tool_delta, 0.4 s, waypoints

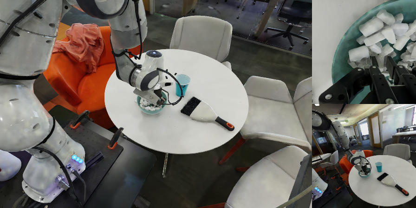R -1 731 610, 1 100 1, -81 0 58, 21. Camera 756, 0 76 65, 100 0 0

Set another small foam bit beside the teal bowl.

R504501502500501501479
